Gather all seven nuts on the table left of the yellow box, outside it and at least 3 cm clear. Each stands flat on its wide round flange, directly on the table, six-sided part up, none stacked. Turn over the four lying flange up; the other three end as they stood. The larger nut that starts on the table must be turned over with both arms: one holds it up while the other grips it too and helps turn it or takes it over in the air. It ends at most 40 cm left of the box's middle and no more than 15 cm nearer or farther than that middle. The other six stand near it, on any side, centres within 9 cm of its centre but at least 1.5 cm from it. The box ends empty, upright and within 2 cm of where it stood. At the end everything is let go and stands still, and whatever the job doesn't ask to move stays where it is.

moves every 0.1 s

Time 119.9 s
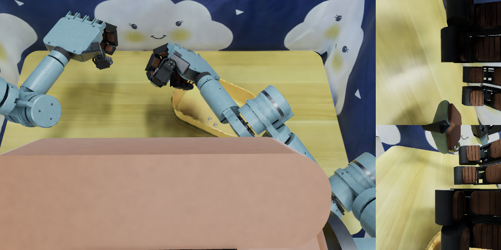C564 R477660358433562460508453412008e574657286 L447665381515599498501502600018e397582317

R498503499502498498500 L488501496500498504500
R498503498502498498500 L487500496500497504500
R499503498502499498500 L489501496500498503500
R499503499502499498500 L490501496501498504500
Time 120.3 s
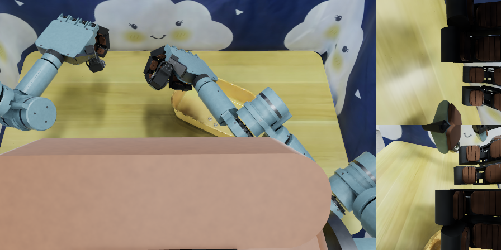C564 R476661357435565460509455411008e575657286 L442665379509600499497501600018e398579316

R498503499502498498500 L489501494501498505500
R498504498503498498500 L489501493501499504500
R498503498503498498500 L488502494501498504500
R499503499502498498500 L488502494501498504500
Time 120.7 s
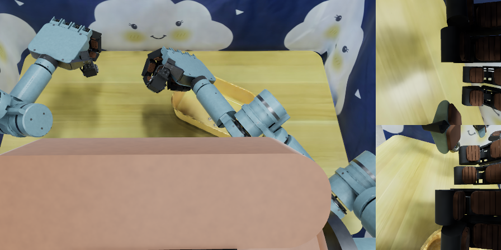C564 R475663356439569461511458410008e575658286 L437666377502600501494499600018e399578316

R499503499502499498500 L489501494502499504500
R498503499502499498500 L489502494502499504500
R498503498503498498500 L489503495500498505500
R498504498503498498500 L488504496500498506500e508497499
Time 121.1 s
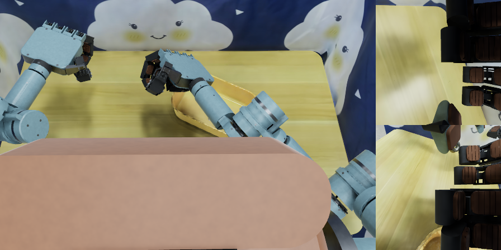C564 R475664355442572462512462408008e576658287 L431667375494600503492497600018e400578316

R497504498503498498500 L488503496500499505500
R498504498503498497500 L488504495500499506500
R498504498503498497500 L488503496500499506500
R498503499502498498500 L490503496500499505500
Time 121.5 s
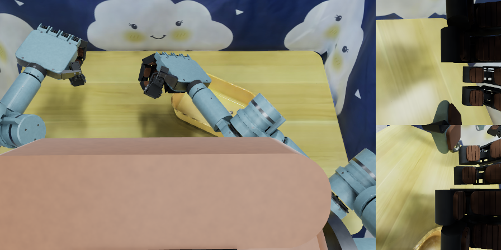C564 R474666355446576464513465407008e576658287 L426668373486599502490496599018e402577315

R497507498505497496500 L495502498
R495510496508495494500
R494511494508494493500
R494511495508494493500
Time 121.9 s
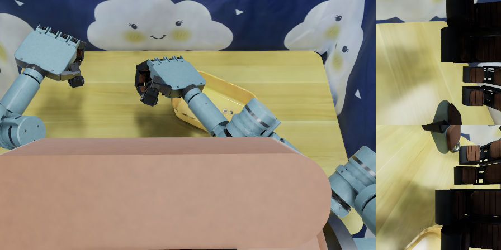C564 R472669353454583469517474405008e577657288 L425669372484599502490496599018e402577315

R494511496508494493500
R494511495508495493500
R494510495508495493500
R494511495508494493500
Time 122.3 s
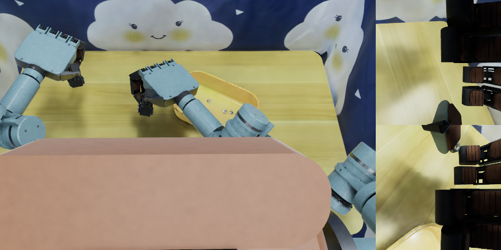C564 R469675351467592477524485404009e577657289 L425669372484599502490496599018e402577315

R494511495509494494500
R494511495509494493500
R494511495508494493500
R494510495508495493500e495503494
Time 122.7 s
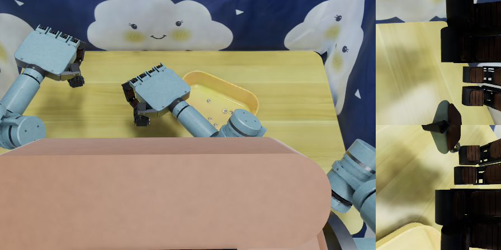C564 R467679349479597489531496405009e576656289 L425669372484599502490496599018e402577315

R494511495508495493500e494503492
R493511494507494494500
R494511495508494493500
R494511495508494494500
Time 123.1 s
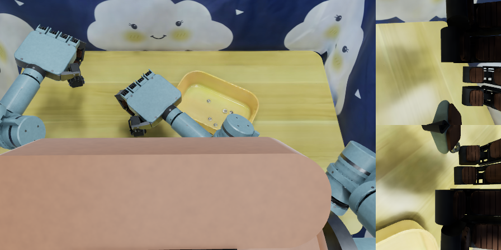C564 R464684347489599500540504408009e574657288 L425669372484599502490496599018e402577315

R494510495508494494500
R494510495508495493500
R494510495508495493500e492502493
R493511494508494493500e492502493
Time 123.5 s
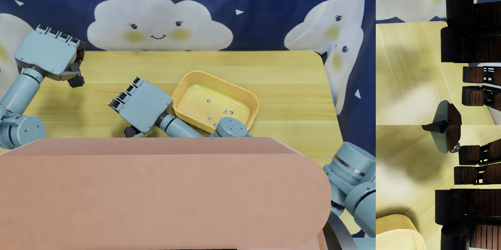C564 R462688345500599514549512413009e572657287 L425669372484599502490496599018e402577315

R493511494507494494500
R494511494508494494500
R495512496507496495500
R496512497505497496500
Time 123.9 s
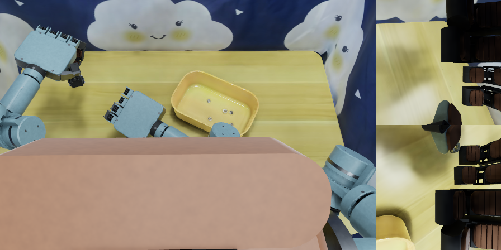C564 R459693343506597524556517419009e569657286 L425669372484599502490496599018e402577315

R497511496503497496500
R497509497503498497500
R498506499502499499500
R499506499500499500500
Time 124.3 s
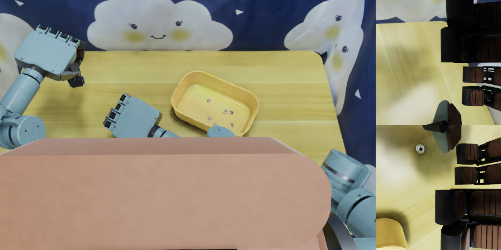C564 R458697342509595529559518421007e567657283 L425669372484599502490496599018e402577315

R500508499 Le505499499
R500500500
R500500500
hold
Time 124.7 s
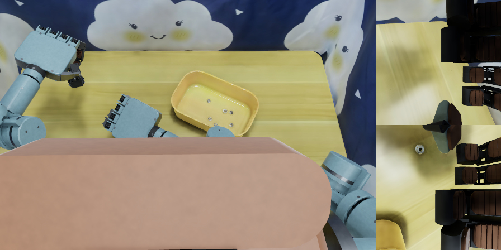C564 R458698342509595529559518422008e566657282 L425669372484599502490496599018e403577315

hold
hold
hold
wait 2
R503503498501500500514
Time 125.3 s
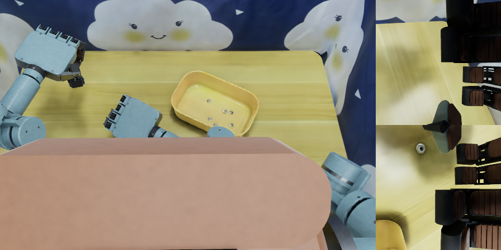C564 R458698342509595529560519422011e566658282 L425669372484599502490496599018e403577315

R505505497501500499514
R505506496500500499507
R505505497
R504505497
